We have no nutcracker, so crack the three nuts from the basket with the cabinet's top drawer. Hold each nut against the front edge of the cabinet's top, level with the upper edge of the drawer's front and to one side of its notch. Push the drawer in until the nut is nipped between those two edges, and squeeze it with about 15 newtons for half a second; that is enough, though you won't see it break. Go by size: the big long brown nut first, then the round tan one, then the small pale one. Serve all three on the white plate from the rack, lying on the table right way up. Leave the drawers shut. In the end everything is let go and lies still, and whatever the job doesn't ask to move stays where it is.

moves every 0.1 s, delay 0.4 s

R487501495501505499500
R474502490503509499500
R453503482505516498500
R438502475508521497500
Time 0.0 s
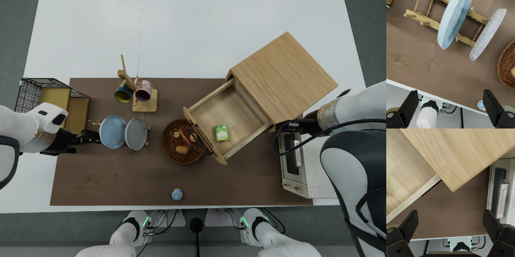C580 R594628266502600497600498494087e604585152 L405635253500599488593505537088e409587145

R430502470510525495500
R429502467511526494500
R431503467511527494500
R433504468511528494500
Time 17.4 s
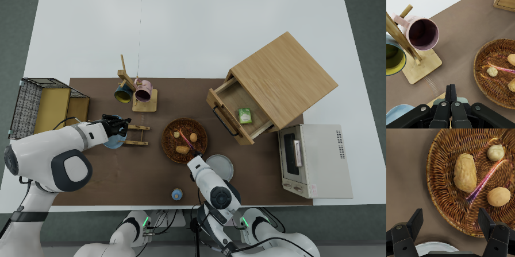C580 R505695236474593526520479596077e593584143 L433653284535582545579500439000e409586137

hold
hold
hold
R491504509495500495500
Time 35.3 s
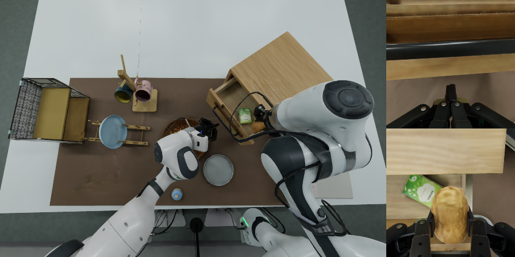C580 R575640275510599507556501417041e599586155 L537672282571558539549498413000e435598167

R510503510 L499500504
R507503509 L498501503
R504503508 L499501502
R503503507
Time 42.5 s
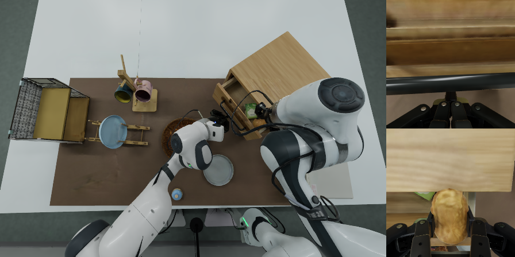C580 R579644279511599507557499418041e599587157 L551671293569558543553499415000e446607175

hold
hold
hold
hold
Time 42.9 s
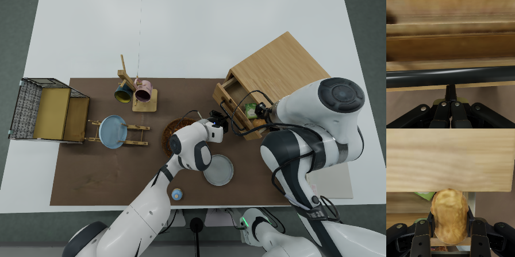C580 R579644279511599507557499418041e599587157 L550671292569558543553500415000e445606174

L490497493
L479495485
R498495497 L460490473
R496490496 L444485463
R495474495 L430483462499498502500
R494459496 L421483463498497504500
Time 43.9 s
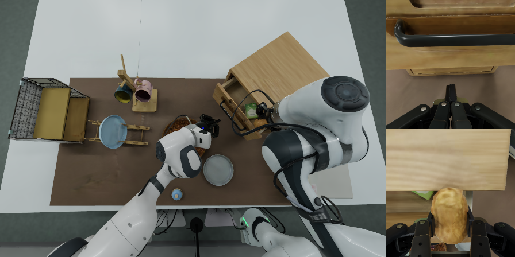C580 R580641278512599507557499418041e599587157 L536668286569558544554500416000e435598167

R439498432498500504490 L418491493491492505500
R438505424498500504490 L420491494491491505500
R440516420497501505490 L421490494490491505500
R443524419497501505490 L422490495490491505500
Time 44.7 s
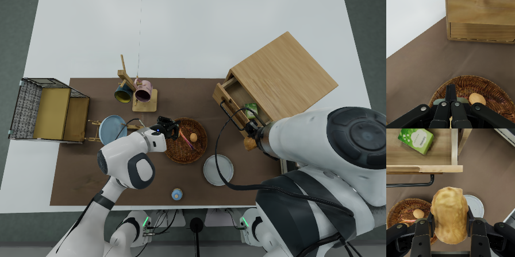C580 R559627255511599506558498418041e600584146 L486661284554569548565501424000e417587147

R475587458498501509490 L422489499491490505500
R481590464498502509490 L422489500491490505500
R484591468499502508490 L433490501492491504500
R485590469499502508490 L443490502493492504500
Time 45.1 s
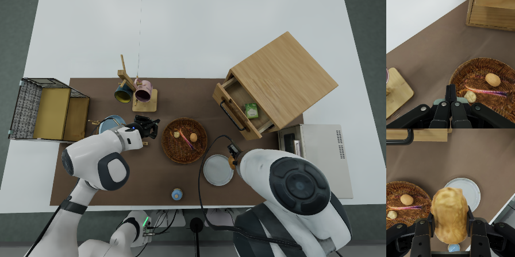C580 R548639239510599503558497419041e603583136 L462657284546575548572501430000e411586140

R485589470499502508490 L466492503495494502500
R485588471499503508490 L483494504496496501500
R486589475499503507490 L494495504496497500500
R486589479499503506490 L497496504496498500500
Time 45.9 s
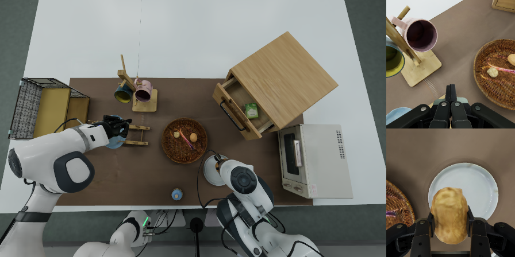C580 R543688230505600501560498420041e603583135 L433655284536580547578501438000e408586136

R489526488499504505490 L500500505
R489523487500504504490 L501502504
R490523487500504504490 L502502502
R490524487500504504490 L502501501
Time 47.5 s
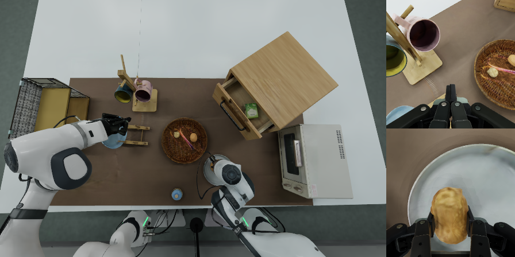C580 R541716227501600500558499419041e596584146 L432654285535582545579499439000e408586138

R502499500
hold
hold
hold
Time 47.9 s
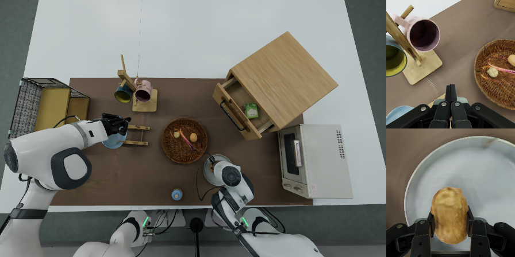C580 R540716226500600500557500418041e596584145 L432654285535582545579499439000e408586138

hold
L500501499
L500501499
L500501499
L500501499
L500501499
L500501499
hold
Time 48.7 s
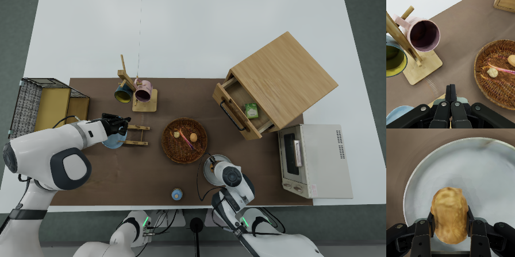C580 R540716226500600500557500418041e596584145 L432653285535582545579499439000e408586138

hold
hold
hold
R500499501500500500514
R500499501500500500514
R500499501500500500514
R500499501500500500509
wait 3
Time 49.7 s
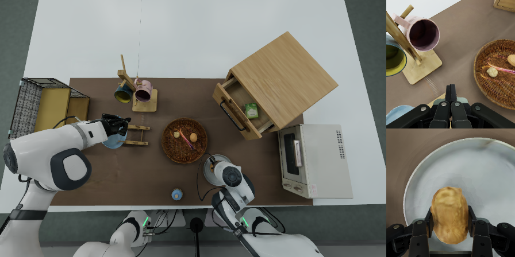C580 R540716226500600500557500418050e596584145 L432653285535582545579499439000e408586137

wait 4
R500486500
R500471500
R500453500500498500500
R500439500501497500500
R493442509504487500500
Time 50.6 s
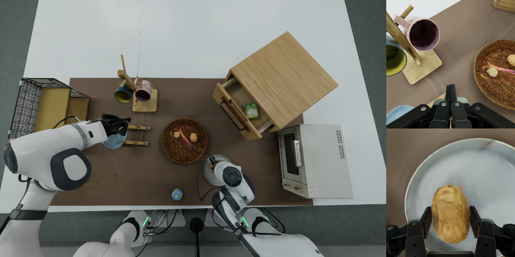C580 R540715226500600500557500418054e597584144 L432653285535582545579499439000e408586137

R486450518508477500500
R479472527511467500505
R475490533513462499505
R471503539515459500509
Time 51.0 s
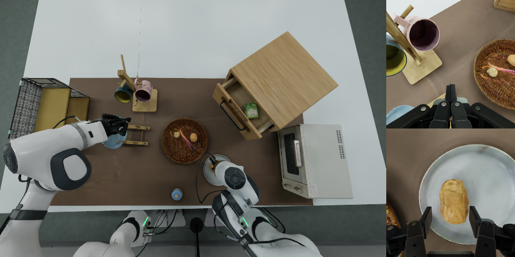C580 R539706227500600501558501419054e599583140 L432653285535582545579499439000e408586137

R467510543516457500500
R466513546516457500509
R465513547517457500505
R468511542515462500507
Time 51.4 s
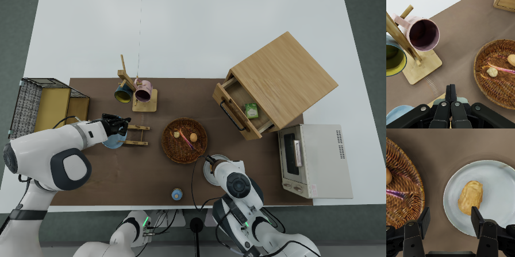C580 R533692234495599512581511443059e601583137 L432653285535582545579499439000e408586137

R471510536512467500500
R479508524507479501500
R485507515504489501500
R490505509502495501500
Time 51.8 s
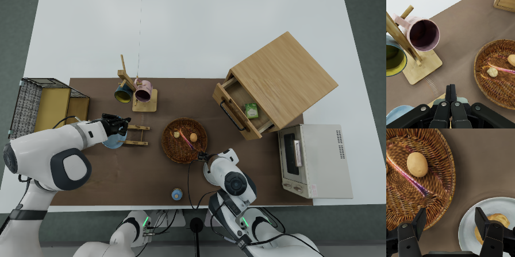C580 R525693246486596525597518485069e598584143 L432653285535582545579500439000e408586137

R492504506
R493504505
R494504504
R495505503
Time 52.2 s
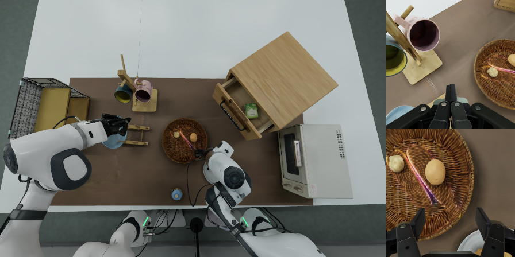C580 R521694252481594528598518507071e594585148 L432653285535582545579500439000e408586137

R496504503
R498502502
hold
hold
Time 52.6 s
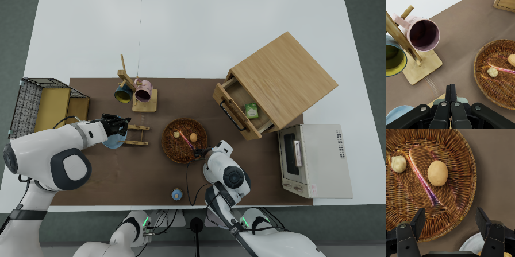C580 R519695253480594529598518510071e594585148 L432653285535582545579499439000e408586137

hold
hold
hold
R494504508495500496500
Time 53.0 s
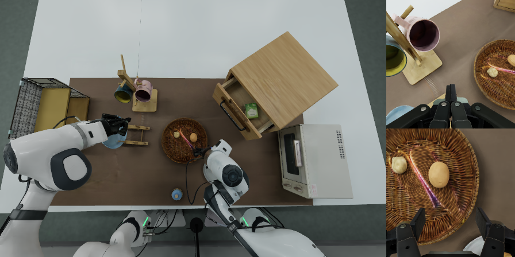C580 R519696254479594529598519510071e593585150 L433653285535582545579499439000e408586137

R487508517490500493500
R478514530483500487500
R471519540479500484500
R470526544479500484500
R471533544481500484500
R480539534487501488500
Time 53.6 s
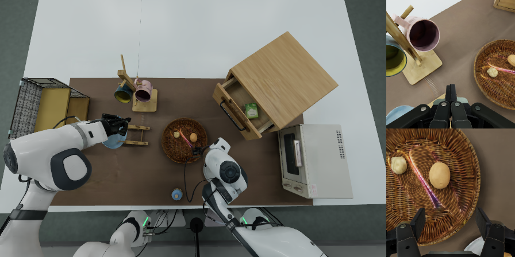C580 R517696255482595524598516509071e590587153 L433653285535582545579499439000e408586137

R489541524493501491500
R497536514497501494500
R503527507498501495500
R504517505500501496500
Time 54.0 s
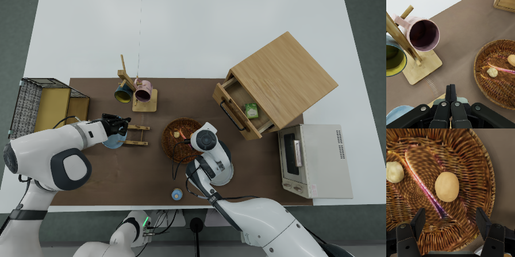C580 R509702264494600505600506508071e580596169 L433653285535582545579499439000e408586137

R504511505501501497500
R504505505501501497500
R504502505502501497500
R504500506502501497500
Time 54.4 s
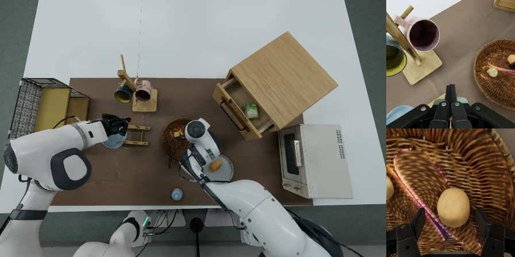C580 R506714268497600499600503508071e574604178 L433653285535582545579499439000e408586137

R504499505502501497500
R504499506502501497500
R505500505502501497500
R504500504501501498460
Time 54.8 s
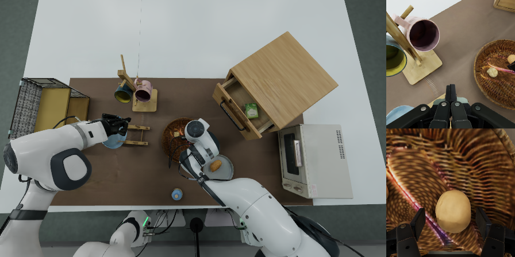C580 R506716268498600499600502508071e573605179 L433653285535582545579499439000e408586137

R503500502501501498460
R502500501500501499460
R501500500500501499460
R500500499500501500460
R500500499500500500460
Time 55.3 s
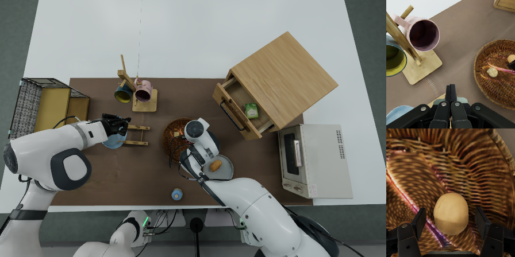C580 R507716269500600500600500508061e573606179 L433653285535582545579499439000e408586137

R500500499499500500460
hold
hold
hold
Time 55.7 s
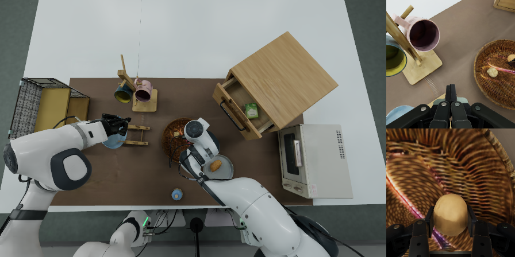C580 R507716269500600501600500507045e573606179 L432653285535582545579499439000e408586137

hold
R501485499
R501470499
R502452498500502500490
R505437496501503500490
R514427491502509500490 L515502499501501499500
R522423487502514499490 L529504498502503498500
R532421481503522498490 L553507497504505496500
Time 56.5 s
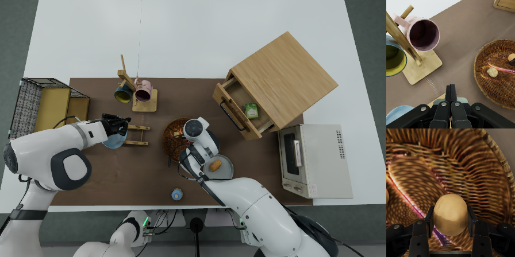C580 R507713270501600500600499507045e573605178 L432653285535582545579499439000e408586137

R538421478504527498490 L570510496505507495500
R542422474505531497490 L580512495505509495500
R544424471506532497490 L583512495505509494500
R545425469506532497490 L583512495506509494500
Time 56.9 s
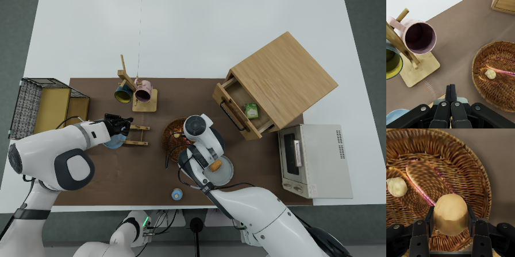C580 R508696270501600501600499500045e576601174 L435654285536581546579499439000e408586137

R545427468505532498490 L582511496506509494500
R547428470505532498490 L582511496506509495500
R549430474505532498490 L582510497506510495500
R555434483505530498490 L583509499506510494500
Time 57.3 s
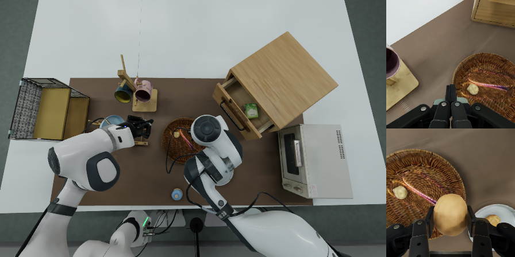C580 R519669266505600506594497467045e584592163 L461657283546576546573498432000e411586140

R558437492505529498490 L585507502506510494500
R565450506504524499490 L586506504506509494500
R569461518503519499490 L588506505506509493500
R571478531501512500490 L588506507506509493500
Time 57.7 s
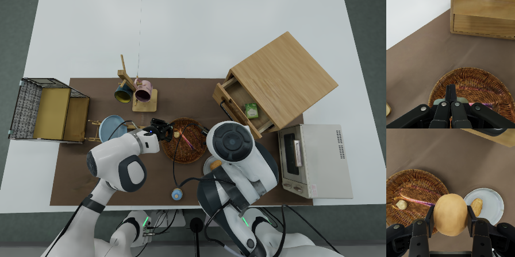C580 R532647259510599509578498437045e591587154 L485661280554570546566498425000e416587145

R571490539500506500490 L587507509506509494500
R566500542 L581508516505508495500
R561505544 L576509521505506495500
R544512537 L568512530503504496500
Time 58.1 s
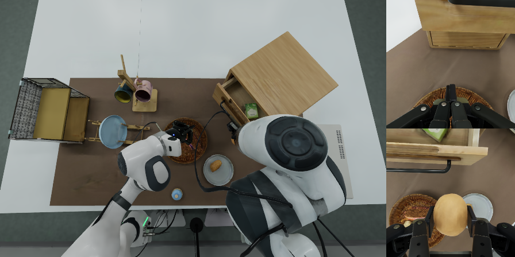C580 R552631261514598510560500420045e596585150 L509665278563564544559498419000e423589152

R529518530500497501490 L563514537503502497500
R512525521501497502490 L552511536
R502530513501496502490 L543506533
R498530507501496503490 L536500527
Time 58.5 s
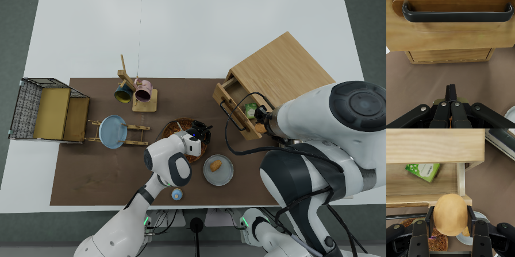C580 R572629271515598509555499416045e598585153 L528668279568560542553499415000e431593160

R498528503501496503490 L532495523
R499523502501497503490 L524493517
R501520502502497503490 L518493511
R504514503502497503490 L513494507
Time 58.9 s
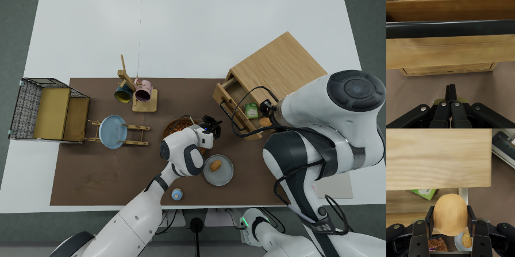C580 R580636278517598508554497416045e598587158 L543674287570558541551500414000e440602171

R507511504502497503490 L510494504
R506507503501497503490 L509494503
R504505502501497503490 L508495502
R504505502502497503490 L506498501
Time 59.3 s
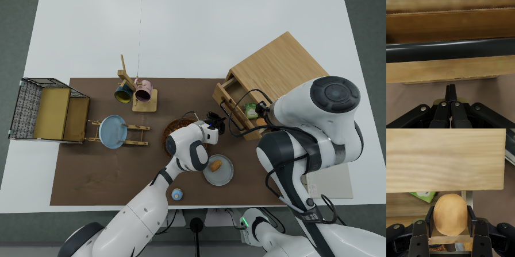C580 R580642279517598508555497417045e598587158 L548674291570557542551501414000e443605174

R504505502502497503490 L503500500
R504505502502497503490
R504504502501497503490
R504504502501497503490
